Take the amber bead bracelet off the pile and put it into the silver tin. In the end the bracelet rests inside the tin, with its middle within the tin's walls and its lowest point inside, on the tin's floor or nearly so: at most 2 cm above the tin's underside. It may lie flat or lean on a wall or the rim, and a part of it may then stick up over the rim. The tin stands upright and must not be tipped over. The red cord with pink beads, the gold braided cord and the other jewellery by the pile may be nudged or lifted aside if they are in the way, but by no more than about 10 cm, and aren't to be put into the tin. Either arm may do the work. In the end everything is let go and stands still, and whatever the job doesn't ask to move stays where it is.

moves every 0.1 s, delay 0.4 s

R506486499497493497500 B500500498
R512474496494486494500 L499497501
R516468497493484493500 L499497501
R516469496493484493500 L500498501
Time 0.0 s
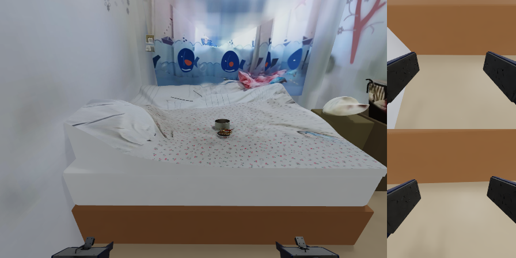C527 R599695369500568573600500500087e604643241 L405695369499568573600501501086e402644240 E500526

R516467497493483492500 L500498501
R515468496493483492500 L499498501
R516468497493484493500
R516469496492484493500
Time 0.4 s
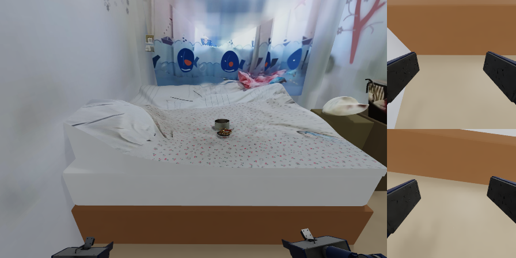C527 R604684368492574567598493519087e618639246 L405695369499568573600501501086e402644240 E500526

R516468496493484493500
R516468496493484493500
R516468496493484493500
R516467497493484493500
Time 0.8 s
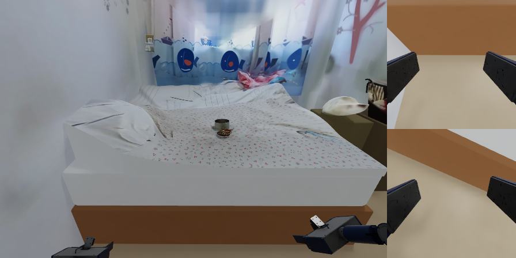C527 R610670367486582556589486543087e635630257 L405695369499568573600501501086e402644240 E500526

R516467497493484493500
R515467496493484493500
R515468496492484493500
R516467496492484493500
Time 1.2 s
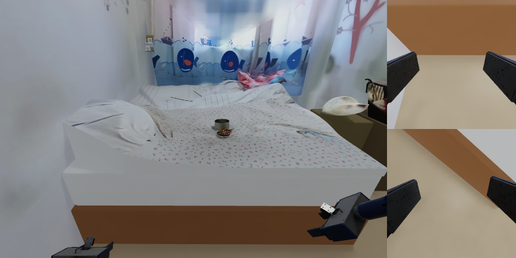C527 R616657365483589543575483564087e645617269 L405695369499568573600501501086e402644240 E500526

R516467496493484493500
R516467497493484493500
R516467497493484493500
R516467497493485493500
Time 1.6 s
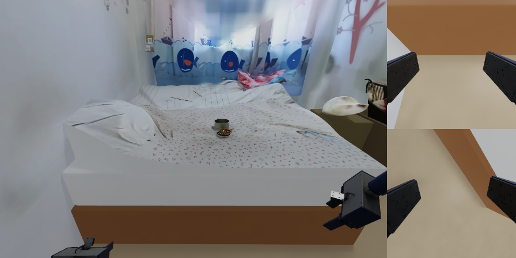C527 R623643364485594529555484582087e649604281 L405695369499568573600501501086e402644240 E500526

R516468496493485493500
R515468496493484493500
R515467496493484493500
R516467496493485494500
